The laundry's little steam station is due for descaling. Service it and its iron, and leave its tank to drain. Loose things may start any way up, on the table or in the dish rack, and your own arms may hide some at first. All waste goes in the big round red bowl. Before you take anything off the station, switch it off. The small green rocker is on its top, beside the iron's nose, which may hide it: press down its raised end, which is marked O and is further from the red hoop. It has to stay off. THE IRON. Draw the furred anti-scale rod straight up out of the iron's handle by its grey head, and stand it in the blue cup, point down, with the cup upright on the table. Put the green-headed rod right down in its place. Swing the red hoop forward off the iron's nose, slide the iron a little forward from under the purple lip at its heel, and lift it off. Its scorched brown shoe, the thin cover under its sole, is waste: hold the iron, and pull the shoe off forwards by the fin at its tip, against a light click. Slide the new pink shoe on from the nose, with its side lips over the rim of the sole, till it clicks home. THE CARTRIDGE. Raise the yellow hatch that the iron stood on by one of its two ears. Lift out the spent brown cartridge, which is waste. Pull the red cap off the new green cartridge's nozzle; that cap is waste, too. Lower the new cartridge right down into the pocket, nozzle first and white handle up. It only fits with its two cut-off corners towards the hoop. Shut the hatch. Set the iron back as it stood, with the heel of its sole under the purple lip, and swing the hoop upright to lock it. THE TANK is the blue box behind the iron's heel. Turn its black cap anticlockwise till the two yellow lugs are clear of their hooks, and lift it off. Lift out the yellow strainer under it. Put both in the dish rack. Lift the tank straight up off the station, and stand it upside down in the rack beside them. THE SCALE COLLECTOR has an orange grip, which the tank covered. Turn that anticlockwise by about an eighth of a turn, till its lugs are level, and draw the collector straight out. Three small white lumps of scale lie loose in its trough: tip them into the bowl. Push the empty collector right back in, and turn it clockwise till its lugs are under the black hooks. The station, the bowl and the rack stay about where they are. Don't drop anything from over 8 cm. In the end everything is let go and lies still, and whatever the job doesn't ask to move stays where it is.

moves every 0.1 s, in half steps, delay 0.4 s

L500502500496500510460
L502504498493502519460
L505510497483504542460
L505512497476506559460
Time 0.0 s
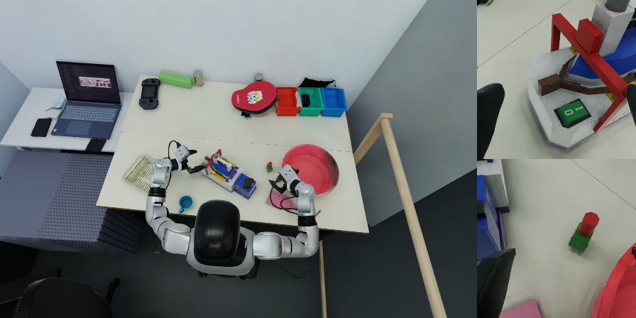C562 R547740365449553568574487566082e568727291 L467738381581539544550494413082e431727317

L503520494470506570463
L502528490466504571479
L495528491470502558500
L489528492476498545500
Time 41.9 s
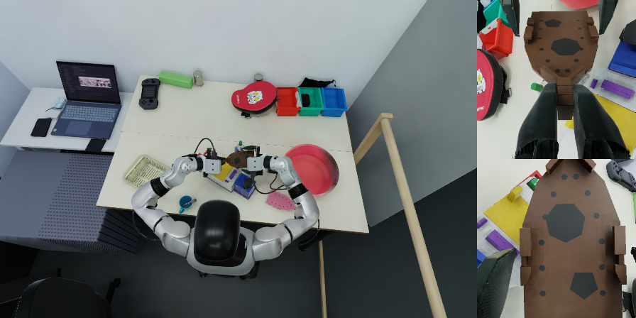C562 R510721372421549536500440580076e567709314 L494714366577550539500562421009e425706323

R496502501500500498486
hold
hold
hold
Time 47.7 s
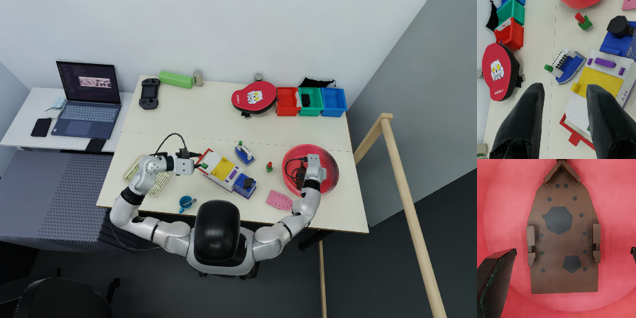C562 R585755371504592538600498495081e564706318 L474692356577551539499562422027e416694307

R356480551500462510460 L497500504
R357478545501464508477 L497502504
R348478534501462506490
R341478528501458506500
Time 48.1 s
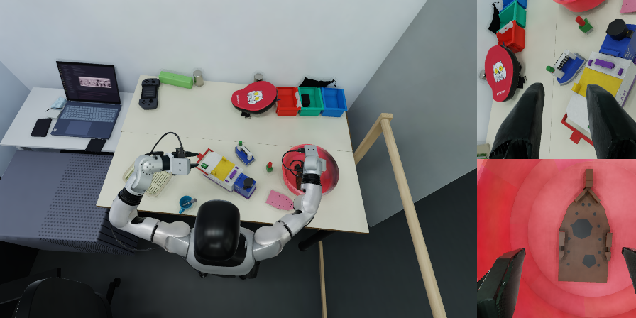C562 R572742376495592539600503507049e562700321 L473690355577550539498563422027e416693306

R344480513501458504500
R343480504502458502500
R338486489500456500500
R337486479500454500500e432486521
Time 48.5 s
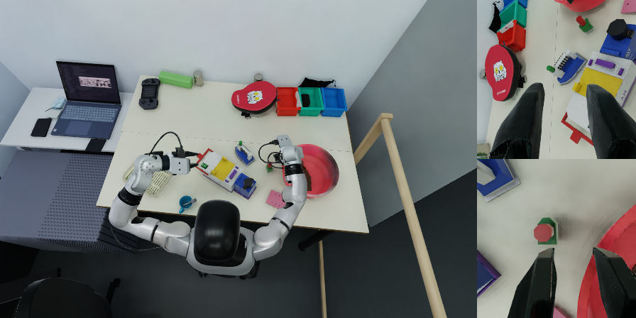C562 R548739383483591537596507528027e554699327 L472690355577550539499562422027e416693306

R340492463501452496500e433490515
R346498450499452494500
R353514433497450491500
R368516429498452489500
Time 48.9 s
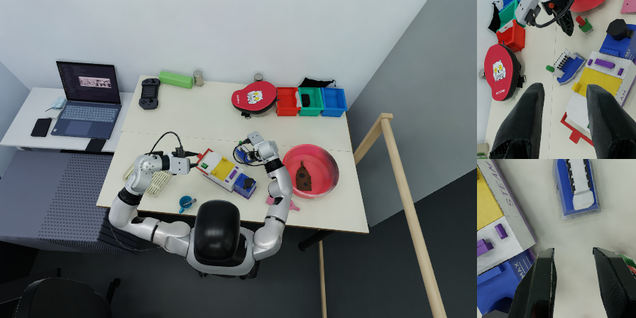C562 R517736383473591531583506555027e540699333 L472690355577550539499562422027e416693306

R405520438499464492500
R431520450499472492500
R466512472498486498500
R480508485498492500500
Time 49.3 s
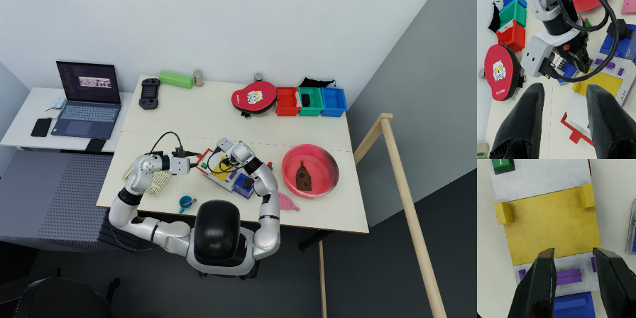C562 R494737374471593523566502575027e530698335 L472690355577550539499562422027e416693306

R493498495
R493498495
R493498493
R493500495
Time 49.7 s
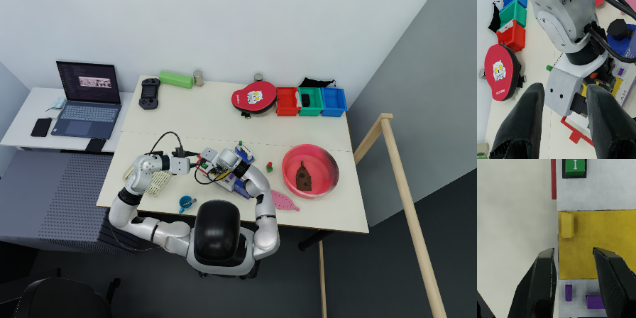C562 R484741367473594519555499584027e524699334 L472690355577550539499562422027e416693306

R495500495
R496500497
hold
hold
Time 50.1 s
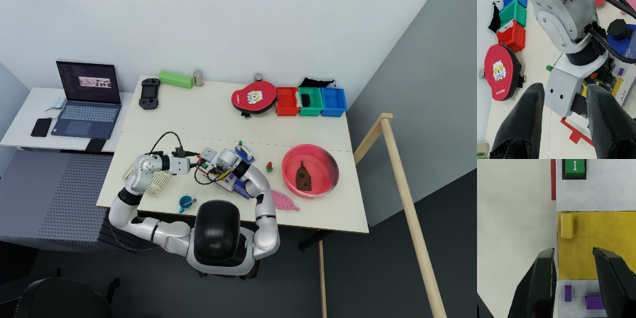C562 R483740367472594519554499584027e524699334 L472690355577550539499562422027e416693306

hold
R493512503
R489522504500502500500
R488536508
R492542513503504496500
R493540517505504497500
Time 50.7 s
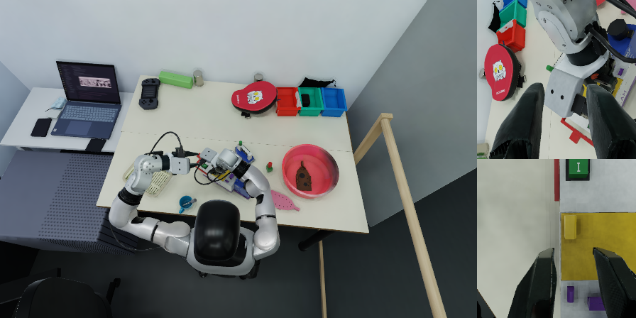C562 R483740367471594519554500584027e523699334 L472690355577550539499562422027e416693306

R495536515
R502522512503502496480e498498500
R505510509503502496480e502492500
R504502503500502498490
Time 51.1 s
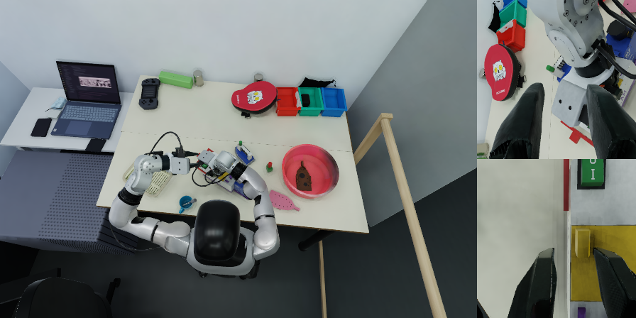C562 R480746367470594518554502584027e521702334 L472690355577550539499562422027e416693306

R499504496
R499502496
R499502496
R499502496
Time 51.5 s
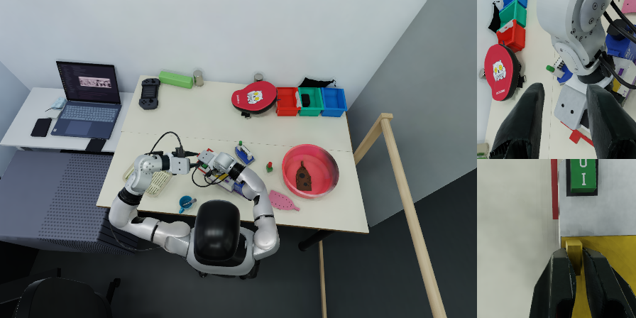C562 R480749369472594520556499583010e520702334 L472690355577550539499562422027e416693306

R501502496
R499502496
R499502496
R501502496
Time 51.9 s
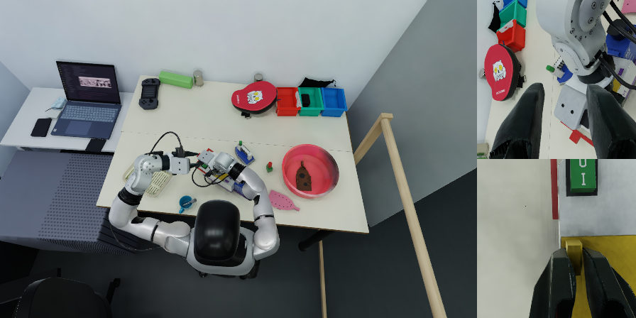C562 R480749369472594521556498583010e520702334 L472690355577550539499562422027e416693306

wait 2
R500496498505498509490
R501490496509498518490
R497478493522498536490
R503470494531500546490
R505458493538500555490 L503518509490500500473
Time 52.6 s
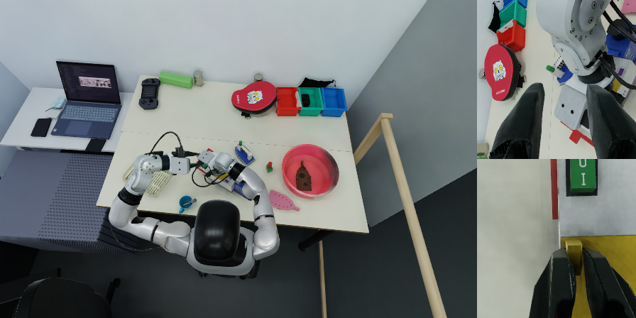C562 R480749369472594521556498583010e522703334 L472690355577550539499562422027e416693306

R510458491539500555490e603564452 L507536517484498499473
R514460488541498558490e600558437 L513580535465496500486
R518462487543498558490 L516608549455496503500
R516462487545498556490 L520634562445496503500
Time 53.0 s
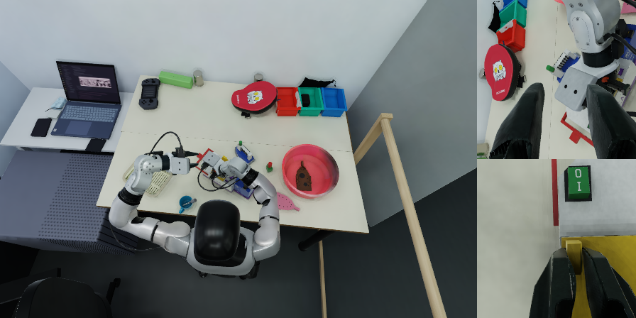C562 R480746369449578535556500583010e536714330 L473691355578550538499561421015e417695308

R517468483542498554490 L517642566442494505500
R516474488536498542490 L516644563442494505500
R512480490527498531490 L516636561446494505500
R507488493516498515516 L513600547461498506500
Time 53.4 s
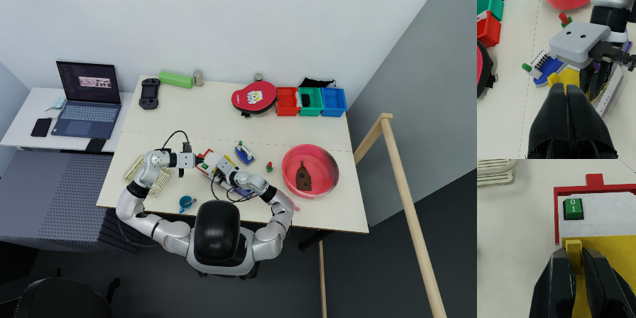C562 R483741367428550548557501582010e550724321 L476704361579556527500543410000e419699314

R503492496509498506516 L504574535471498505500
R502494498506500499513 L497532518487498504500
R507492507508504499500 L499508508
R521482497506504499500 L502492502
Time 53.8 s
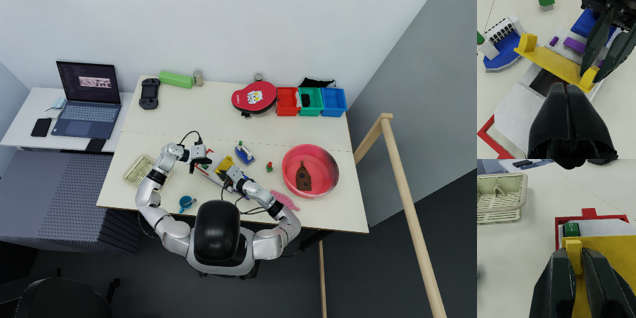C562 R486738365419523555556502583011e556731309 L481728371578562508502509400000e428708325

R536472488506504499500 L504490501
R556466479 L504490501
R565466476 L506488499504504501500e498482502
R590470472 L504490499e496482501
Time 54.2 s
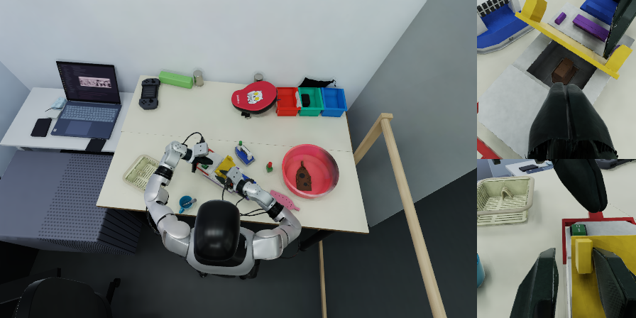C562 R485738363418521553554502584025e557732307 L480736375577564503505499400000e434710329

R605466469506500503500 L507494497
R593468477508500503500 L504500499
R567464485510500504500
R535472496509500506500
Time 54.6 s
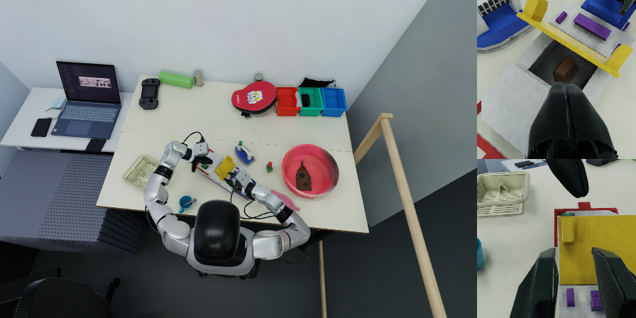C562 R496736359419523554556501583025e564728301 L480735375576565503504500400000e434709329

R520484503506502501500
R507488507
R507494505
R507496505
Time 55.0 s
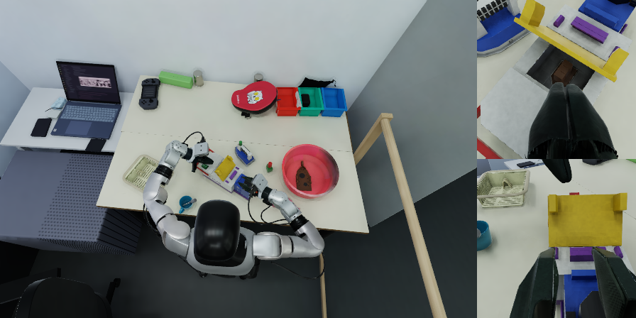C562 R510733354418522554555501583025e571721290 L481735375576565502503500400000e433708329

R507496505
R506498503
R504498503
hold
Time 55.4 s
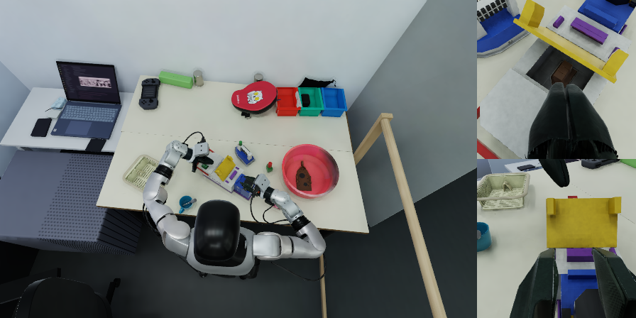C562 R511732354418521554555500584025e572720289 L481735375576564502503500400000e433708329

hold
hold
L512514504
L525530508
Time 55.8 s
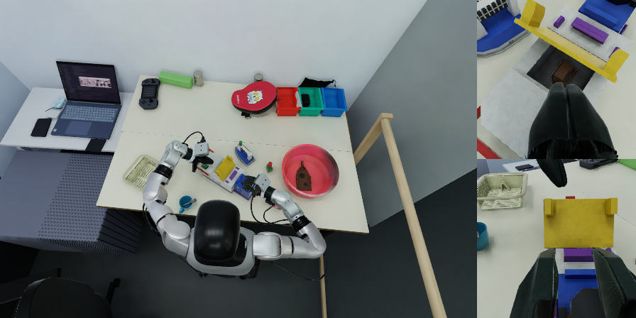C562 R512732354419521554555499583025e572720289 L481735375576564503503500400000e434708329

L537540510
L537546506500498502500
L535526496
L528502488
L535484475
L546474467
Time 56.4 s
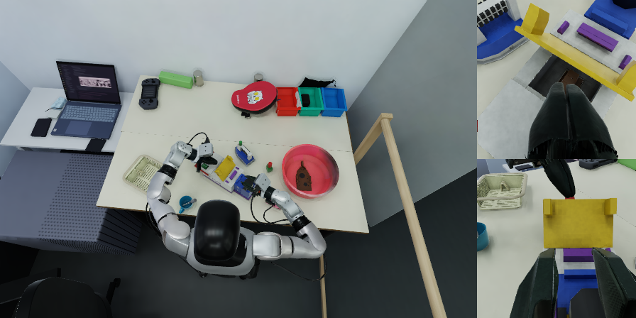C562 R512732355419521554556499583025e572720289 L486739376577564503503501400000e436710331

L559476459
L562484458
L553496464
L544502469
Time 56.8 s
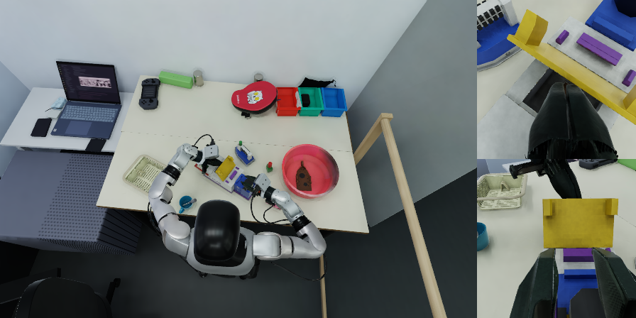C562 R512732355419521554556499583025e572720289 L492739374576565504505501400000e437710331

L525504482
L514502488
L505502493
L505502495
